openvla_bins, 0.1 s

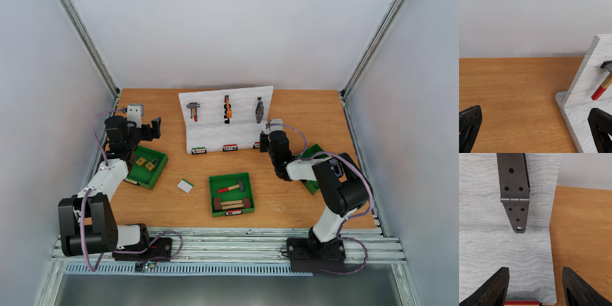R 159 -83 1026, -10 -59 80, 99 -9 5, 46. L -303 -124 924, 17 -62 76, 99 9 -15, 92. Camera 951, 1 -50 -86

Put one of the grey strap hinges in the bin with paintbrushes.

125 127 131 132 127 127 127 128 128 128 128 128 128 255
